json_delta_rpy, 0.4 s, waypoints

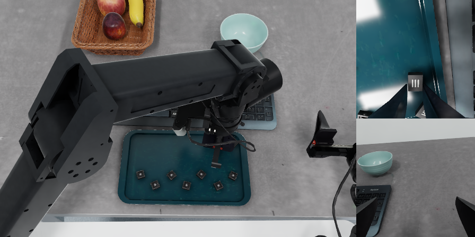R 239 -304 127, 97 0 -24, -2 -100 -7, 88. L 241 -83 23, -1 0 -100, 97 -24 -1, 14. Camera -33 5 623, 48 0 -87, -1 -100 0

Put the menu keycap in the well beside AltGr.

{"right": {"position": {"x": 0.0, "y": -0.1, "z": 0.0}}, "left": {"position": {"x": 12.5, "y": 10.7, "z": 22.5}, "rotation": {"roll": 1.1, "pitch": -2.7, "yaw": 1.8}, "grip": 0.09}}
